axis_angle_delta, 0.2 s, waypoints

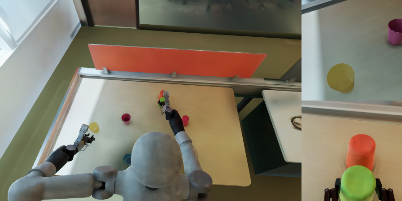R 728 -74 64, 82 14 -55, 17 -99 0, 62. L 335 469 130, 71 -12 -70, -30 -94 -14, 26. Camera -100 22 1344, 54 1 -84, 6 -100 3

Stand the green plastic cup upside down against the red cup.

right position: 1.4 0.2 0.0; rotation: -0.70 0.67 0.27 0.4; gripper: 4.6
left position: 0.0 0.0 0.0; gripper: 2.6
